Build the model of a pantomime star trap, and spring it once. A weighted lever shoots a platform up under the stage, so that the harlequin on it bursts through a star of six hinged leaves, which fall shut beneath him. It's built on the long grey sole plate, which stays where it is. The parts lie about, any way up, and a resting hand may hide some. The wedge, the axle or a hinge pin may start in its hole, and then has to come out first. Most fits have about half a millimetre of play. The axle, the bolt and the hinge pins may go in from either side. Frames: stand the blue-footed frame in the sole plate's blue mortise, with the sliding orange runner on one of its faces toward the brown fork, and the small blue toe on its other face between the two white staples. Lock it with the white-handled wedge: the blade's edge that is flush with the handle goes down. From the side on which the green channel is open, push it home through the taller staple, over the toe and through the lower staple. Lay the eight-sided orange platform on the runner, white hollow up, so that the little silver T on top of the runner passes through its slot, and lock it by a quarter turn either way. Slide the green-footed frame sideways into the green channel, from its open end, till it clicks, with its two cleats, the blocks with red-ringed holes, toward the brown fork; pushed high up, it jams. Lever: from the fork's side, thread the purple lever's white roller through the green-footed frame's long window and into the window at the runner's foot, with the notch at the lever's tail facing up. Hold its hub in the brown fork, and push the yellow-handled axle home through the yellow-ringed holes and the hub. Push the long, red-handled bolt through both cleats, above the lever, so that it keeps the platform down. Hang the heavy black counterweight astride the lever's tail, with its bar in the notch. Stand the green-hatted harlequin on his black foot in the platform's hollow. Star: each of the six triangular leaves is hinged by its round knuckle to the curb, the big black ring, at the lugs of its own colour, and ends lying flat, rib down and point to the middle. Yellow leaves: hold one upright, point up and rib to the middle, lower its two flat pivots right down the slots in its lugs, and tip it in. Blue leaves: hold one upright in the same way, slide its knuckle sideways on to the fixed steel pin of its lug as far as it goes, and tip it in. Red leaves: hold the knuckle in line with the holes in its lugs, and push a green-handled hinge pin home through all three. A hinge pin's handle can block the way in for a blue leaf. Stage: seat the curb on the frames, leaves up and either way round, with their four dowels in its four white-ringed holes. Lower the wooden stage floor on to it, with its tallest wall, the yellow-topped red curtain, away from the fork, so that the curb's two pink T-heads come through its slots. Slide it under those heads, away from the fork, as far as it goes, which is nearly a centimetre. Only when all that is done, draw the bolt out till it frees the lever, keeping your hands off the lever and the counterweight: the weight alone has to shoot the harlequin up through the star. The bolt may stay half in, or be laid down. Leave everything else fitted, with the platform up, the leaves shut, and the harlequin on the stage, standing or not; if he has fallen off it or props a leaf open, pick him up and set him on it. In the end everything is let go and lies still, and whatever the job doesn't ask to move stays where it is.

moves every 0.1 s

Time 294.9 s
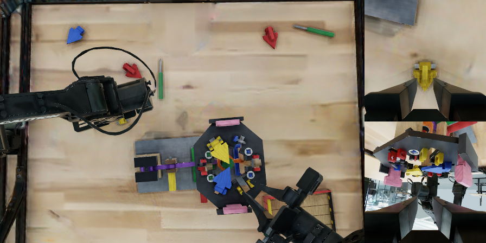C586 R524661230430548552444508417021 L453715268500600499404500471025

hold
L500500499500500500476
L500500500500499500476
L500500500500500500487
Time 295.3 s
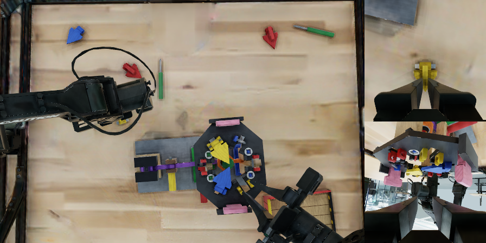C586 R524661230430548552444508417021 L453715268500600500404500471007

L500500500500500500494
L500500500500500500494
L500500500500500500494
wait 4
R499501505500499495500 L500494500
R497502510501497492500 L501488500
R496503513501496491500 L502486500
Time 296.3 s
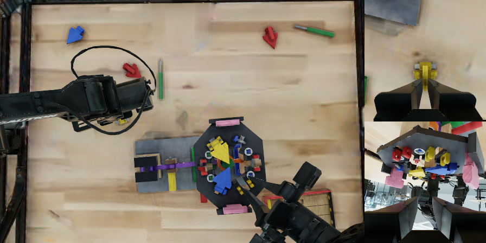C586 R523661232432552552446511417021 L453713268501600500404501470007

R497503511501496492500 L503486500500502499494
R498502511501496492500 L505486500499505499494
R498502511501496492500 L507486500499506498494
R498502511501495492500 L506486499498506498494
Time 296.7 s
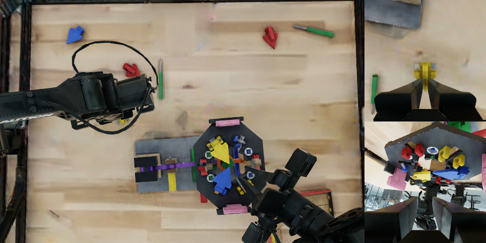C586 R522662237436560548453519414021 L455707268502600498403502477007

R499501509500496494500 L505488499499505498494
R499501510500495494500 L508490500498507498494
R498501512500493493500 L510492500498510497494
R498501514500492492500 L512491500497511497494
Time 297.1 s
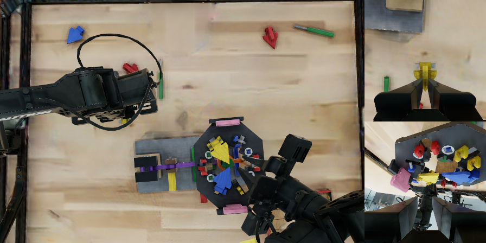C586 R521662242438566543462523411021 L458703268505600495401504487007

R499501511500494493500 L509493499498509498494
R499500511501493494500 L510494499498509497494
R499499512501491494500 L512494499498510496494
R499499514501490493500 L513494500498511496494
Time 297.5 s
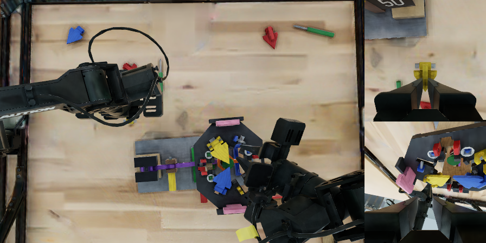C586 R521662247440571537474526407021 L462700268508599491400508500007

R500500510500493495500 L509496500499508497494
R500499510500492496500 L509496500499509497494
R501499511500490495500 L512495500498511496494
R500499514501488494500 L513494500498512495494
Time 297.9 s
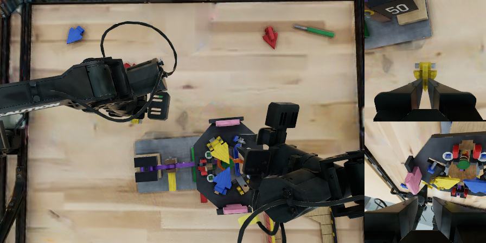C586 R521662251441576529487527405021 L467699268512598487402513513007

R500499509500493497500 L508496500499508497494
R501498509501492498500 L508496500499508497494
R501498510501489497500 L512495500499510495494
R501498513501487497500 L514494501499512494494
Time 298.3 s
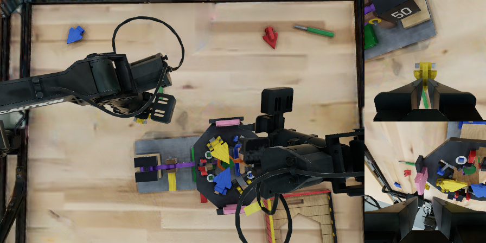C586 R521661255441578522501528404021 L470697268515597483405519526007

R501498513501487498500 L513494501499513494494
R502497513502487498500 L513494501499513494494
R502497512502487499500 L513494501499512494494
R502497512502486500500 L513494501499512494494
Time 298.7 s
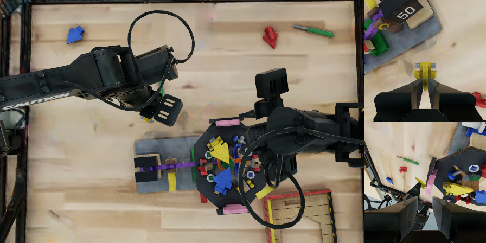C586 R522660261440579513518529406021 L476695268520596478413527540007

R502498512502486500500 L513493501500513493494
R502498511502488500500 L512493501500512493494
R503498511503487501500 L512493501500512493494
R503497513503486502500 L513493501500512493494
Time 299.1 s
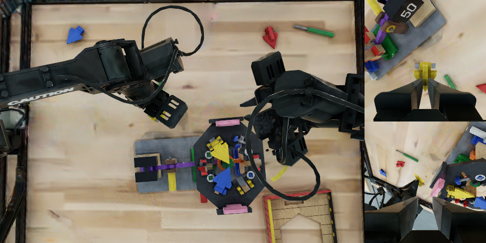C586 R522659265438578505532531410021 L480693268524594474422534552007

R503498511502487502500 L512494501500511494494
R503497511503488503500 L512493501500511493494
R504498511503487504500 L512493501501512492494
R504499510503488503500 L511493502501511493494
